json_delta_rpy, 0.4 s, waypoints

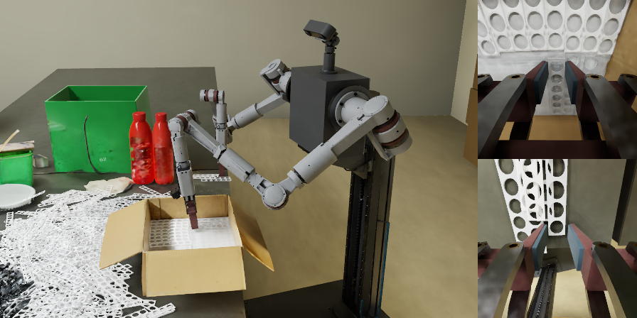R 294 -315 16, 3 7 -100, -36 -93 -8, 26. L 555 204 76, -14 3 -99, -22 -97 0, 22. Camera 941 1678 839, -32 -88 -34, -94 34 0

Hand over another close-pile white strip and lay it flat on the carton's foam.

{"right": {"position": {"x": -0.7, "y": -2.3, "z": 0.1}, "rotation": {"roll": -0.4, "pitch": 0.0, "yaw": 0.0}, "grip": 0.21}, "left": {"position": {"x": 0.2, "y": -0.2, "z": -0.1}, "rotation": {"roll": 0.0, "pitch": 0.0, "yaw": 0.1}, "grip": 0.37}}
